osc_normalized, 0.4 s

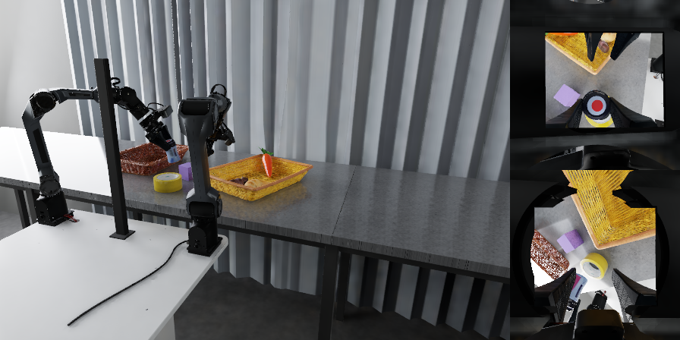R 268 -150 148, 20 47 -86, -74 -50 -45, 63. L 255 -25 176, 26 -56 -79, -96 -26 -12, 47. Camera -857 -723 493, 91 29 -31, 31 -95 1

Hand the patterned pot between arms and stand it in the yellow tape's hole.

[0.044, -0.343, -0.016, -0.387, -0.117, 0.000, -0.17, 0.022, 0.028, -0.220, 0.198, 0.225, 0.081, 0.59]
